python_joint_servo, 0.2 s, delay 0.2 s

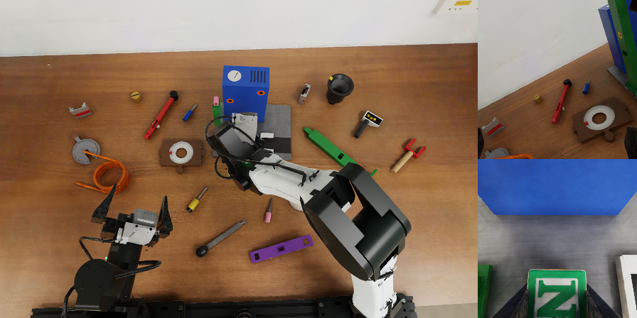R joints 40 119 71 -5 31 35, 426 1 40, 71 -7 -70, -9 -100 0, 30. L joints -4 0 1 -7 4 26, 239 222 177, 99 -13 -9, -16 -89 -42, 100. Camera 70 30 787, 37 -2 -93, -3 -100 1
right.servo_j([0.692, 2.079, 1.233, -0.085, 0.538, 0.617])
right.gripper.move(0.030)
left.servo_j([-0.070, 0.000, 0.018, -0.117, 0.070, 0.458])
left.gripper.move(0.100)

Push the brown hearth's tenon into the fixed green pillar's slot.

right.servo_j([0.693, 2.079, 1.229, -0.081, 0.538, 0.617])
right.gripper.move(0.000)
